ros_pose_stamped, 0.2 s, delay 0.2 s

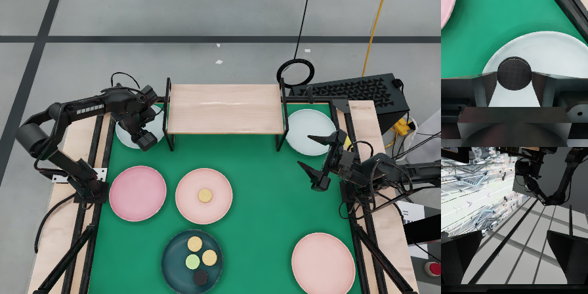R 59 -237 236, 38 91 18, -90 41 -17, 80. L 186 318 64, 1 11 -99, 72 69 8, 42. Camera -281 8 1018, 41 0 -91, 0 -100 0
right_pose: {position: {x: 0.0587, y: -0.2373, z: 0.2361}, orientation: {x: -0.402, y: 0.501, z: 0.368, w: 0.673}}
right_gripper: {position: 0.0798}
left_pose: {position: {x: 0.1859, y: 0.3180, z: 0.0637}, orientation: {x: -0.388, y: -0.920, z: -0.051, w: 0.018}}
left_gripper: {position: 0.0423}

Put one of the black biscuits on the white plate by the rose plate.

left_pose: {position: {x: 0.2519, y: 0.3131, z: 0.0466}, orientation: {x: -0.390, y: -0.921, z: 0.003, w: 0.007}}
left_gripper: {position: 0.0278}
